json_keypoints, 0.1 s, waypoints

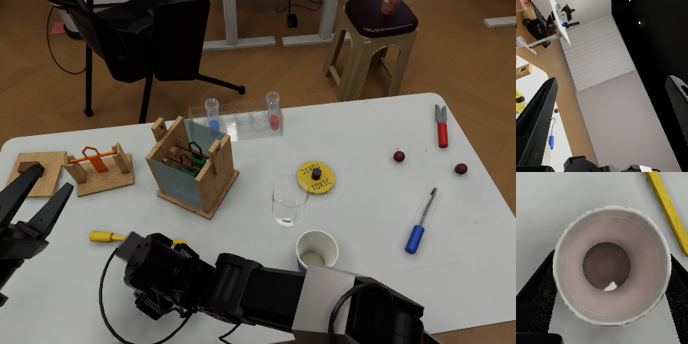R 285 169 69, 42 55 -72, 78 -62 -2, 71. L 330 229 324, 76 -62 21, -33 -9 94, 85. Camera 74 13 688, 54 -9 -84, -16 -99 0
{"right": {"points": [235.0, 102.9, 155.9, 249.5, 197.1, 69.8, 321.2, 140.5, 68.4]}, "left": {"points": [239.2, 303.4, 299.4, 313.0, 224.7, 373.6, 347.5, 234.1, 275.0]}}

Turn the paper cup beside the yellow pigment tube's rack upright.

{"right": {"points": [235.1, 103.7, 156.6, 241.1, 203.8, 69.8, 329.5, 133.8, 68.4]}, "left": {"points": [239.1, 302.5, 298.7, 312.6, 223.9, 373.7, 348.0, 233.5, 274.2]}}
